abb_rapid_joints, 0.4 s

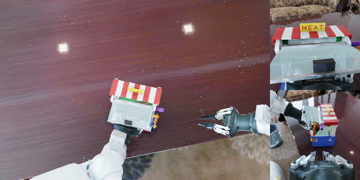R joints -8 3 -49 108 54 -4 -37, 400 -225 181, 33 69 -65, 90 -44 0, 19. L joints 4 -51 70 -106 -73 0 -42, 510 -28 91, 74 -45 -51, -51 -86 1, 71. Camera 183 38 1148, 35 -7 -93, -19 -98 0
T_ROB_R: MoveAbsJ [-7.9,2.8,-49.1,108.4,53.8,-4.3,-36.6], vmax, fine, tool0;
T_ROB_R: g_MoveTo 18.7;
T_ROB_L: MoveAbsJ [4.3,-50.6,69.9,-105.5,-72.8,0.0,-42.0], vmax, fine, tool0;
T_ROB_L: g_MoveTo 70.8;

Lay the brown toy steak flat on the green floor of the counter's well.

T_ROB_R: g_MoveTo 19.1;
T_ROB_L: MoveAbsJ [4.6,-51.6,69.9,-103.4,-72.9,-0.5,-41.0], vmax, fine, tool0;
T_ROB_L: g_MoveTo 30.2;
